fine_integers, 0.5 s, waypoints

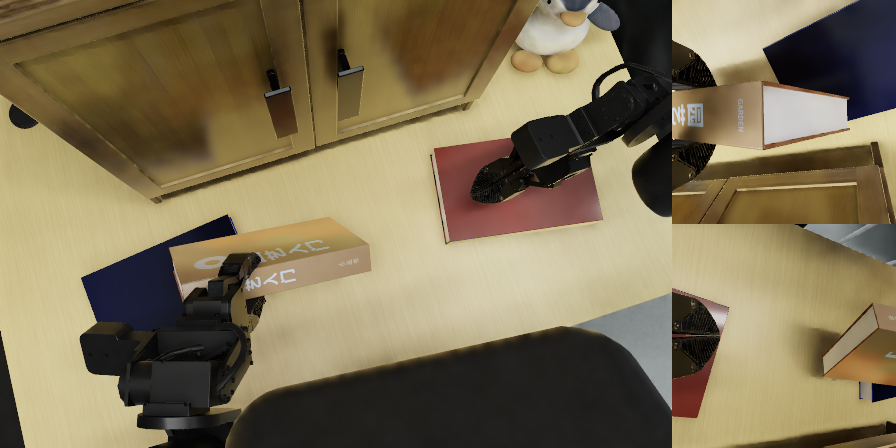R 275 -247 140, -6 56 -83, 99 11 0, 0. L 246 101 202, 41 -28 -87, 86 -18 47, 37. Camera 147 16 969, 17 -5 -98, -30 -95 0
27460,-24682,13969,-17685,-19696,-5448,0,24641,10119,20215,20844,16149,2168,3677

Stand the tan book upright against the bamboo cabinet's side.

27465,-24657,13970,-17677,-19702,-5454,0,24017,19081,23666,23575,10647,6892,0
